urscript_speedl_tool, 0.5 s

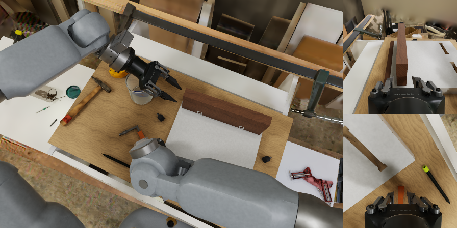R -76 761 197, -17 90 39, -89 4 -46, 30. L 16 685 338, 76 58 -28, -34 -1 -94, 43. Camera 1161, 0 93 37, 100 0 0

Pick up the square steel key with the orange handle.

speedl(in_tool([-0.004, -0.002, -0.001, 0.00, -0.01, -0.01]), a=5) # right
rq_move(255) # right
speedl(in_tool([0.000, 0.000, 0.000, 0.00, 0.00, 0.00]), a=5) # left
rq_move(144) # left
